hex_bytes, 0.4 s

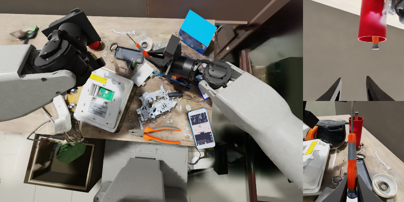R -25 388 185, -89 22 40, 41 -1 91, 13. L -223 313 255, -30 50 81, -92 6 -38, 33. Camera 514, -4 99 10, 100 4 0

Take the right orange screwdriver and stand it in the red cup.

800800800800800800FFF85D6B261EA46AC385D9DC
